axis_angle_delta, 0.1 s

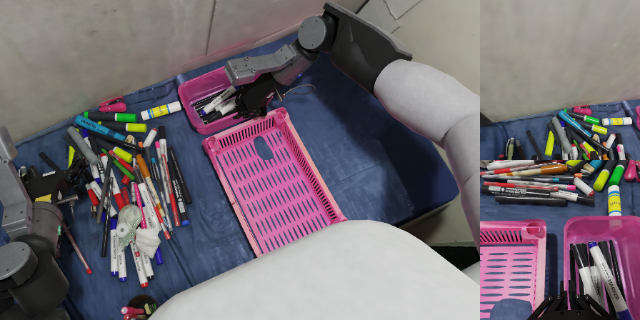R 483 -151 47, 3 67 -75, 100 -4 0, 2. L 460 205 213, 78 -15 -61, -16 -99 3, 70. Camera 102 29 906, 31 -15 -94, -44 -90 0

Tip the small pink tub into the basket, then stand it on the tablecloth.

right position: -0.6 0.0 2.8; rotation: 0.79 -0.56 -0.24 0.3; gripper: 0.0
